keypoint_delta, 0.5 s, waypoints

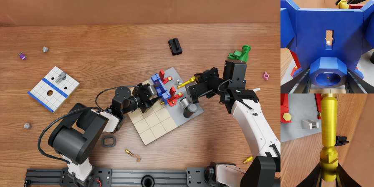R 229 731 348, -37 70 61, -34 -71 61, 20. L 69 787 302, 85 25 45, 46 3 -89, 44. Camera 888, 0 93 36, 100 0 0

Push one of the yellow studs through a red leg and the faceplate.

R500500500493486512507514488 L501502505477502544517505465
